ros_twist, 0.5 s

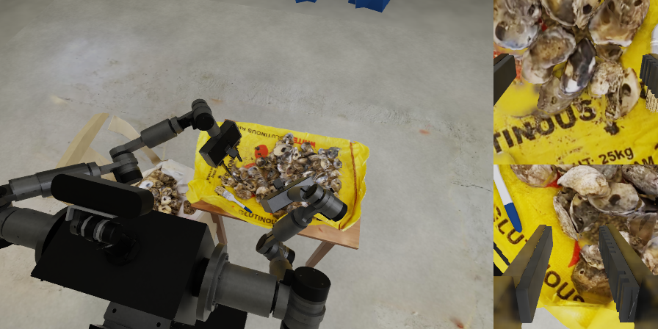R 359 -253 153, 33 33 -88, 71 -71 0, 25. L 458 -79 123, -4 -34 -94, -93 35 -9, 65. Camera -84 -272 1069, 51 13 -85, 25 -97 0

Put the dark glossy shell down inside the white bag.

right_twist: {linear: {x: 0.000, y: 0.000, z: 0.000}, angular: {x: 0.00, y: 0.00, z: 0.00}}
right_gripper: {position: 0.026}
left_twist: {linear: {x: 0.001, y: -0.006, z: -0.007}, angular: {x: 0.01, y: 0.00, z: -0.01}}
left_gripper: {position: 0.062}
